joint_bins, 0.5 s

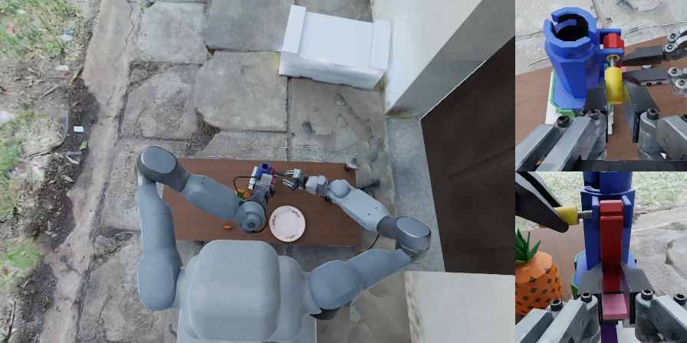R joints -6 30 -71 85 62 30 -33, 454 -93 319, 30 92 -25, 95 -31 0, 15. L joints -28 -75 91 -121 -122 -21 -72, 421 -73 362, 67 -22 -71, -29 -96 2, 13. Camera 70 -38 1529, 31 1 -95, 3 -100 0

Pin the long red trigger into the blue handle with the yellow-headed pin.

128 128 128 128 128 128 128 0 128 127 130 122 131 123 123 0
